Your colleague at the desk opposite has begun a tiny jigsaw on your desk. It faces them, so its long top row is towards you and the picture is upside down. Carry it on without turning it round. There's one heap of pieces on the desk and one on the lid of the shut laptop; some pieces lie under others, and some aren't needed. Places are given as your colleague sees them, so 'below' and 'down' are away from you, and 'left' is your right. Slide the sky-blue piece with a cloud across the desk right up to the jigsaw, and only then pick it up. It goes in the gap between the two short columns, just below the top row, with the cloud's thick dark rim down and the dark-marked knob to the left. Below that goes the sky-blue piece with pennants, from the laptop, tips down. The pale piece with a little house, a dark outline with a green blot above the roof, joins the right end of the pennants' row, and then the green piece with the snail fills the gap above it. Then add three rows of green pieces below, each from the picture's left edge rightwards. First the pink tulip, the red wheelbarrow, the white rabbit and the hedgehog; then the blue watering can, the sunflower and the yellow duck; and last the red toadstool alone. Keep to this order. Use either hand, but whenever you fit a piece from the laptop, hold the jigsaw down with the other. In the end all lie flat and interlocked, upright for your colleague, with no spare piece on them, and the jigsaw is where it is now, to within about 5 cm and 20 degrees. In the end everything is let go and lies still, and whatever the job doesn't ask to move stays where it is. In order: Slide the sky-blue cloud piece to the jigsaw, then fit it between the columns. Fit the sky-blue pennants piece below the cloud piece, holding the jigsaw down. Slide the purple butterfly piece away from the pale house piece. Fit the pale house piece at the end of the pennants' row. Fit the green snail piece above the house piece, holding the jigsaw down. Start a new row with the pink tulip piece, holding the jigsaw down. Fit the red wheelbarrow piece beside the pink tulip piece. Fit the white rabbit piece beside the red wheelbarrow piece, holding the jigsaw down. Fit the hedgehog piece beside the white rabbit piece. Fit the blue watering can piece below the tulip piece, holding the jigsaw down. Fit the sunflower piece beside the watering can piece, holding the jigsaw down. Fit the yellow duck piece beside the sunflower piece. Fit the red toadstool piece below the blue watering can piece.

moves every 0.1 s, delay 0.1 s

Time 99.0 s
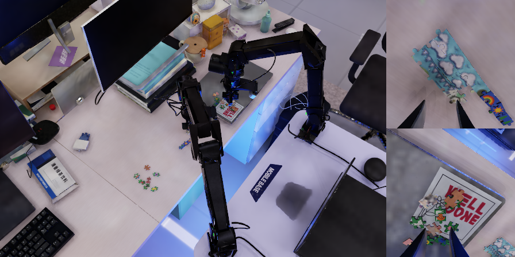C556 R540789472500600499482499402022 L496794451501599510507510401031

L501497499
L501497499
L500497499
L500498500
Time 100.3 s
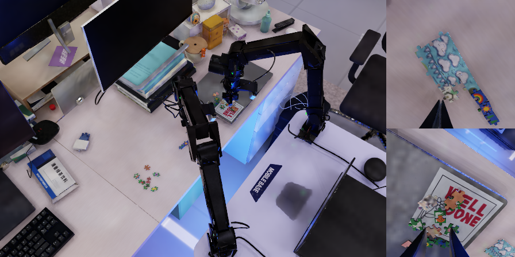C556 R540792472500600499482499402022 L495791448512599512523509403000

R498506500 L491500477512460471500
L492500478518458471500
L491499481523458473500
L492500486525462478500
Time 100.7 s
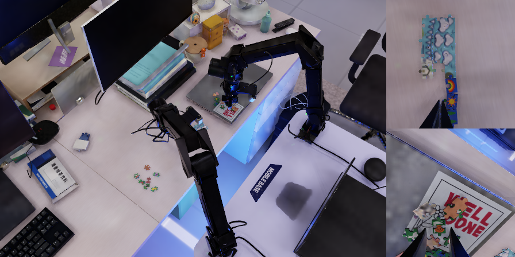C556 R540795472500600499482499402022 L491793433532587537570505429000

L491500491525465482500
L493500498520474488500
L494501502516482492500
L496499505510491496500
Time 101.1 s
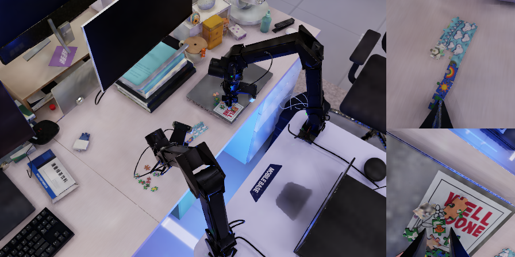C556 R540795472500600499482499402022 L490797426525568569593502463000

L498498504505496498500
L499497503
L500500501
hold
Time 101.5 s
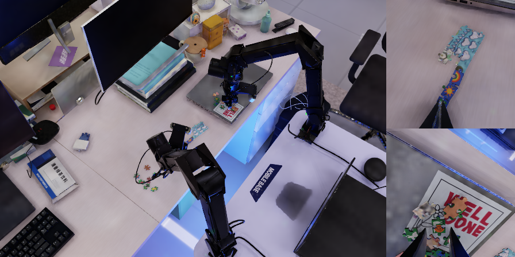C556 R540795472500600499482499402022 L490796427523564574595502469000

hold
hold
hold
hold
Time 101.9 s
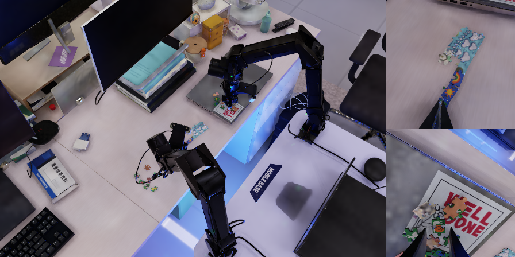C556 R540795472500600499482499402022 L490796427523563574595502469000

R500503500
R500505500
R500507500
R502509500
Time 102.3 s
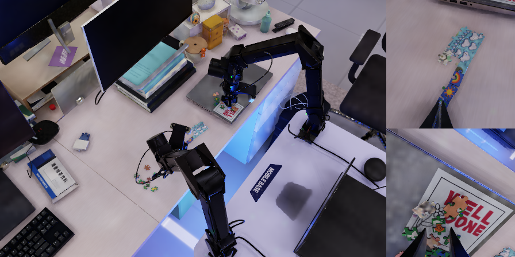C556 R539795472499600499482499402022 L490796427523563574595502469000

R502506500
R501503500
R501502500
R501502500
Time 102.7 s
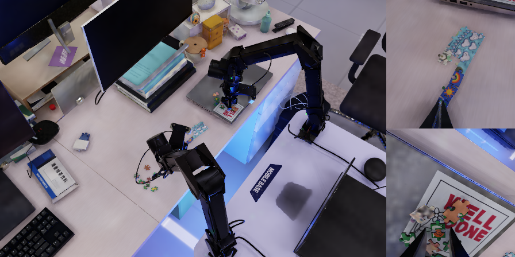C556 R540797472499600499482499402022 L490796427523563574595502469000

hold
R502502500
hold
hold
hold
hold
R501502500
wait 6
R500501500500500499487
R501501500500500499487
R501501501501500499492
R501501502
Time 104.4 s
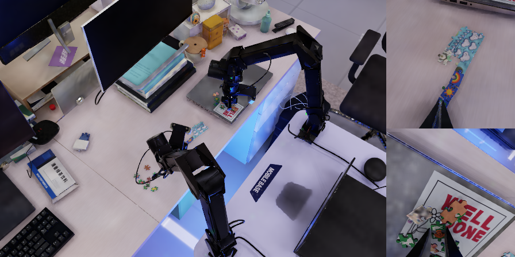C556 R540797472499600498482498402013 L490796427523563574595502469000

R501501502
R501501502
R501500502502500499505
R501500502
R501501502
R501501502
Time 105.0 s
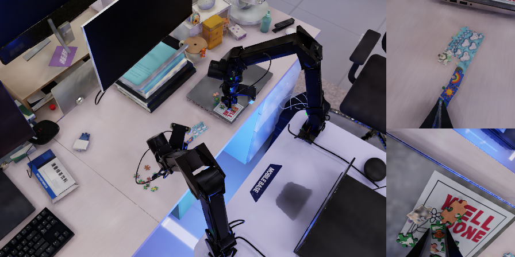C556 R540797472499600498483498402013 L490796427523563574595502469000

R501500502
R501498502
R501496502
R500493502
R499489500
R492486493499495502500
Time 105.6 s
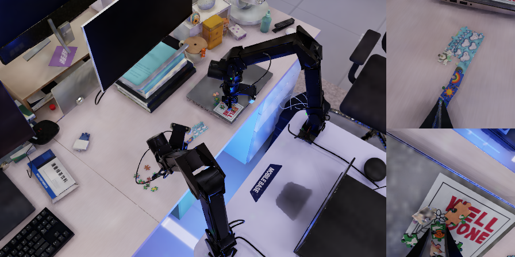C556 R540796473501600500483501402013 L490796427523563574595502469000

R486485488499490502500
R468486473498480502500
R455490461498472501500
R442496447498465501500
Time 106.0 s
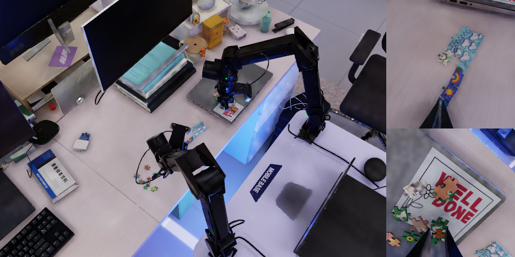C556 R533793468501600501498501400013 L490796427523563574595502469000

R436498442498463502500
R441503444498464501500
R448505450498466501500
R466510466498473500500
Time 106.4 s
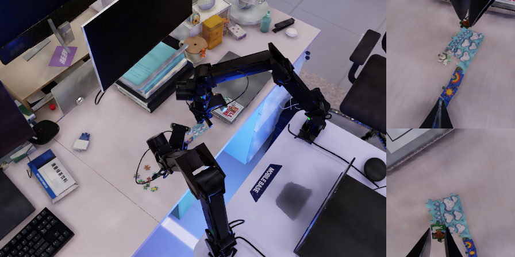C556 R510795450499600500541500409013 L490796427523563574595502469000

R480514478498480500500
R493508489498489500500 L499505501
R499502495498495501500 L498510502500499500500
R499496496497498502500 L499509502
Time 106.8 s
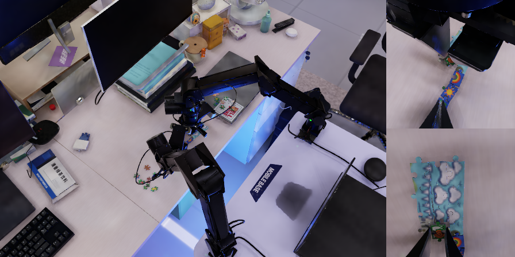C556 R505801445502600500559499420013 L490798427523563574595502469000

R498493496497499502500 L499504501
R498493496 L498502501
R498493496 L499503500
R498493496 L499503500
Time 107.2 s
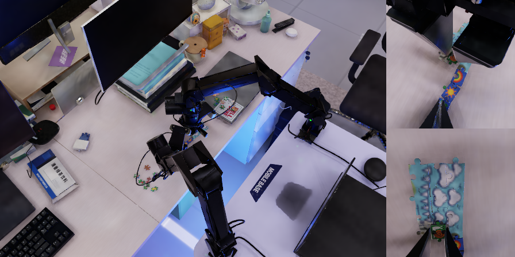C556 R505801445502600500560499420013 L490799428523563575595502470000

R498493496 L499502500
R498494496
R499495498 L499502500
R499496499 L499502499
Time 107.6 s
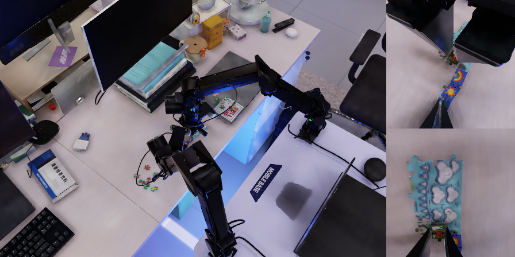C556 R505801444501600498560497420013 L490800428522562575595502470000

R499498499 L499502499
L500503498
L500503498
L500503498
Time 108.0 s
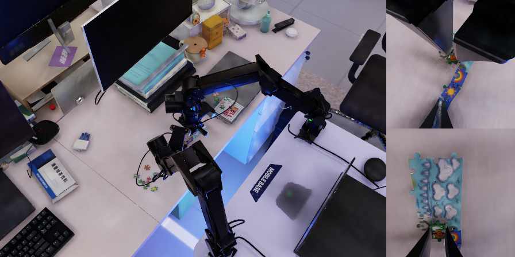C556 R504800444500600497560498420013 L490800428522562575595502470000

L500503498
L500503498
L500503499
L500503499
L500502498
L499502499
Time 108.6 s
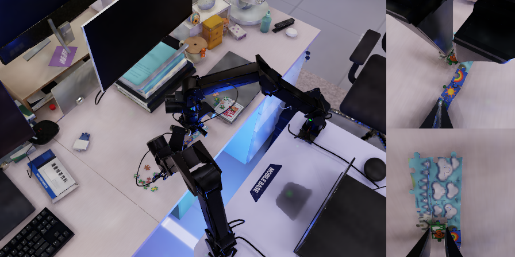C556 R504800444500600497560498420013 L490800428522562575595502470000

L499503499
L499502499
L500502499
R501501501500501500507 L500502499
R502503501 L500502499
R502504500
R500502500500500500500
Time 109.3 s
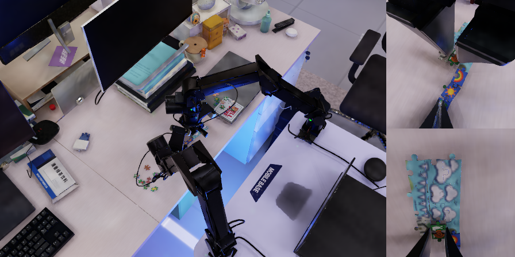C556 R505801444501600497560497420013 L490800428523562575595502470000

hold
hold
hold
hold
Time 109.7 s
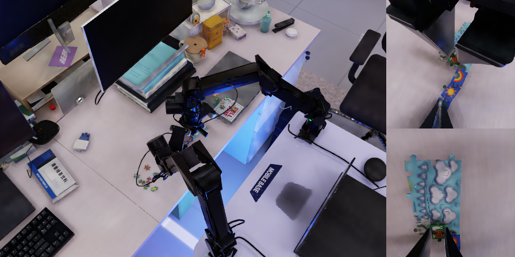C556 R505801444501600497560497420013 L490800428523562575595502470000

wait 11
R499500501
hold
hold
hold
hold
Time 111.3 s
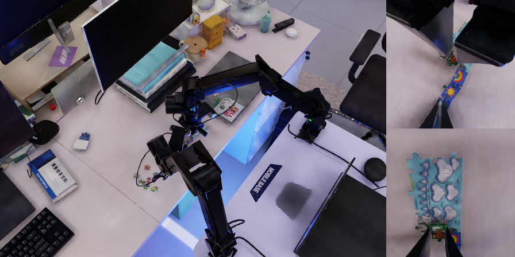C556 R505801444500600497560498420013 L490800428523562575595502470000

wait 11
R501500500
hold
hold
hold
hold
hold
hold
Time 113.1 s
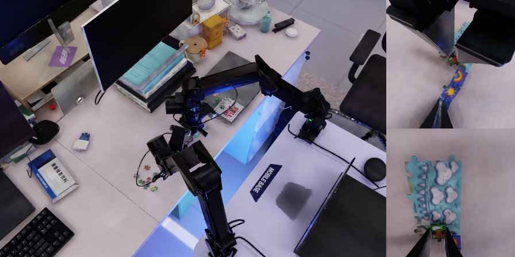C556 R505801444501600497560497420013 L490800428523562575595502470000

hold
hold
hold
hold
hold
hold
hold
hold
hold
R499500499
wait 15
R500499500
hold
hold
hold
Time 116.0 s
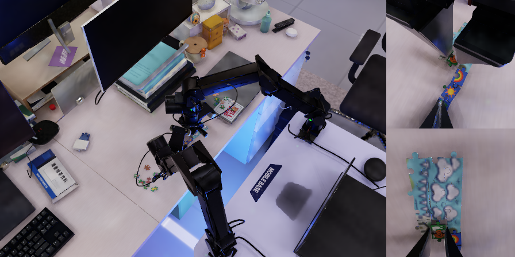C556 R504801444500600497560498420013 L490800428523562575595502470000

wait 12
R501501500
hold
R502501500
hold
hold
hold
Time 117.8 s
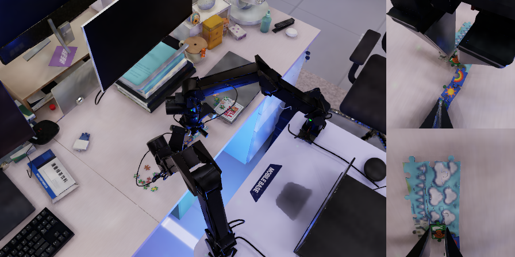C556 R505801444501600497560497420013 L490800428523562575595502470000

hold
hold
hold
hold
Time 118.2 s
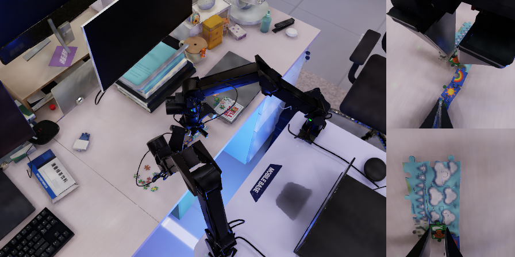C556 R505801444501600497560497420013 L490800428523562575595502470000

hold
hold
hold
hold
hold
hold
R499500501
R499500501500501500500
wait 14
R500501500500500500514
hold
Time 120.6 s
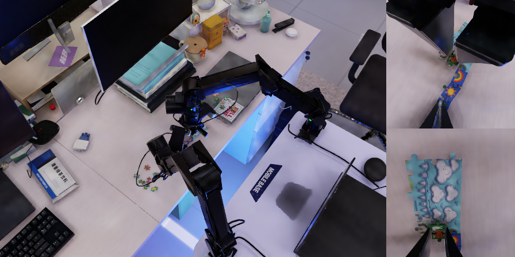C556 R505801444500600497560498420015 L490800428523562575595502470000

R500500500500500500496
R501500500500500500491
R501500500500500500495
hold
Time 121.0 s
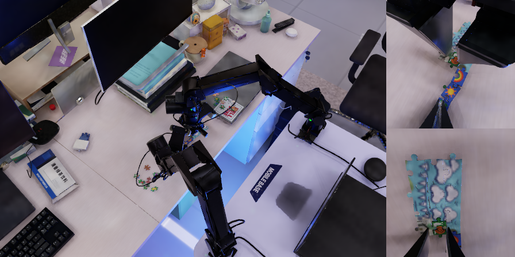C556 R505801444500600497560498420016 L490800428523562575595502470000

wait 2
R500495500
R499491500
R499491500
R499494500
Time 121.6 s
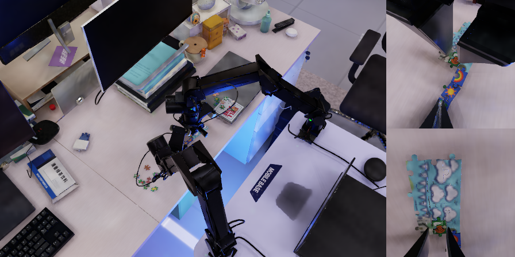C556 R505800444500600497560498420016 L490800428523562575595502470000

R500497500
R500497500
R500497500
R500498500
R499498500
